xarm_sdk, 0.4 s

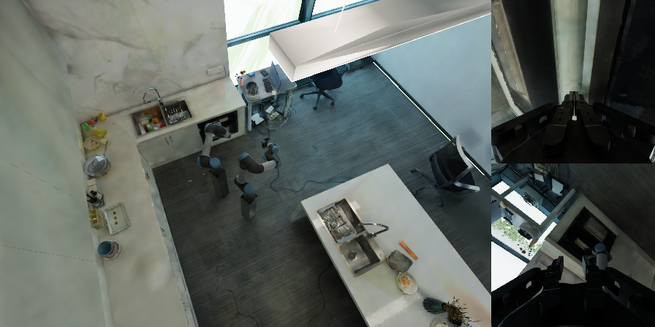R 563 4 596, 32 77 -56, -86 -1 -51, 31. L 630 829 189, 56 55 -62, 28 57 77, 1. Camera -727 -806 2987, 35 29 -89, 64 -77 0
right.set_servo_cartesian([563.5, 3.7, 595.5, -137.7, 41.2, -58.7])
right.set_gripper_position(306)
left.set_servo_cartesian([630.0, 829.3, 188.6, 128.6, 9.8, 142.3])
left.set_gripper_position(11)

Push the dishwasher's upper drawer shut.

right.set_servo_cartesian([563.4, 3.5, 595.7, -137.7, 41.2, -58.7])
right.set_gripper_position(307)
left.set_servo_cartesian([628.3, 829.6, 188.0, 128.6, 9.7, 142.4])
left.set_gripper_position(5)
